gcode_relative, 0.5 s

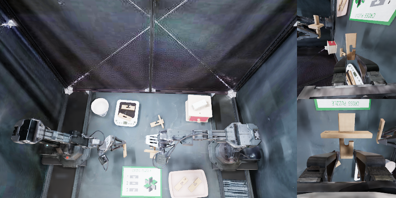R 13 -22 198, 0 30 -95, 3 95 30, 28. L 26 156 103, 4 -88 -48, -28 45 -85, 28. Camera -222 7 1257, 43 0 -90, 2 -100 1

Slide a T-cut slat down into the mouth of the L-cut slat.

T1 G91 G1 X0.0 Y0.0 Z0.0 A0.0 B0.0 C0.0 S0.0
T2 G91 G1 X-19.0 Y-29.3 Z2.6 A-6.8 B19.3 C3.7 S0.0
